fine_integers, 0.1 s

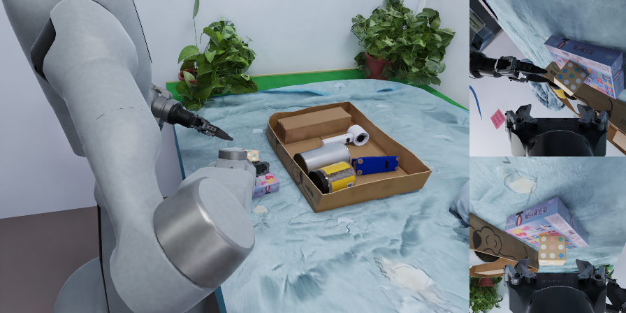R 323 -29 96, 34 78 -52, -92 40 0, 85. L 292 53 136, 76 -61 -21, 35 66 -66, 86. Camera 89 -745 679, 22 77 -60, 97 -26 1
32344,-2858,9586,-12028,18332,6716,8456,29248,5307,13637,-616,18971,-10043,8570

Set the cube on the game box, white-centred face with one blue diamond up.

32023,-3348,9405,-11950,18267,6802,8570,29282,5423,13420,-600,18996,-10001,8590
